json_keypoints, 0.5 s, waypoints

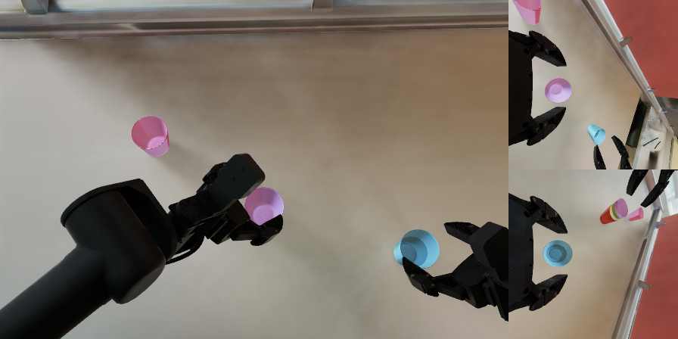R 271 -280 114, 53 37 -77, 58 -82 0, 98. L 359 22 168, 37 -52 -76, -81 -59 0, 99. Camera 161 40 971, 29 -1 -96, -3 -100 0
{"right": {"points": [207.9, -323.9, 206.2, 236.9, -231.5, 114.0, 305.0, -327.7, 114.3]}, "left": {"points": [313.6, 85.1, 260.2, 310.4, -12.5, 168.7, 406.6, 56.9, 168.2]}}

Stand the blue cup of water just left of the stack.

{"right": {"points": [207.2, -323.5, 171.6, 247.6, -247.4, 79.5, 292.6, -311.0, 79.7]}, "left": {"points": [340.9, 124.9, 251.3, 349.4, 27.8, 159.7, 436.5, 107.4, 159.5]}}
